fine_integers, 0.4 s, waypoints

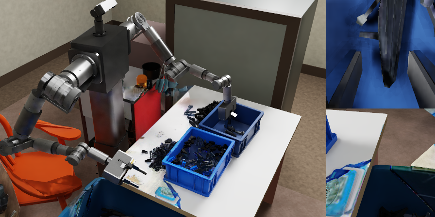R 380 -422 154, 94 -1 -33, -1 -100 0, 80. L 645 285 34, 12 -2 -99, -24 -97 -1, 29. Camera 874 -1473 1332, -28 78 -56, 94 34 0
38001,-42182,15411,25579,-67,18110,8000,64532,28508,3366,31045,-3826,1973,2931

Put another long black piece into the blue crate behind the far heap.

38120,-42247,15620,25580,-67,18107,8000,64535,28468,4905,31058,-3818,2010,2973
